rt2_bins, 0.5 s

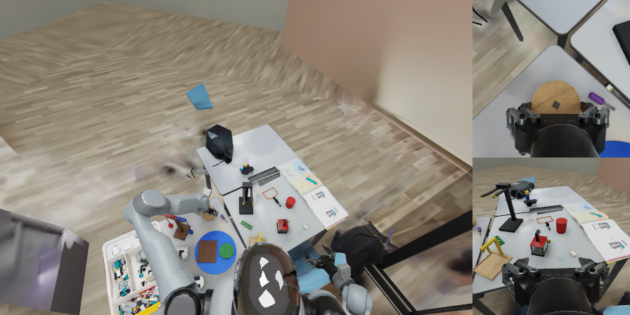R 301 -315 180, 79 25 -56, 28 -96 -3, 101. L 530 244 22, 24 -7 -97, -26 -97 0, 92. Camera -56 63 1292, 64 2 -77, 5 -100 1

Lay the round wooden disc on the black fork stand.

0 136 158 130 170 126 141 0 112 114 181 107 115 124 126
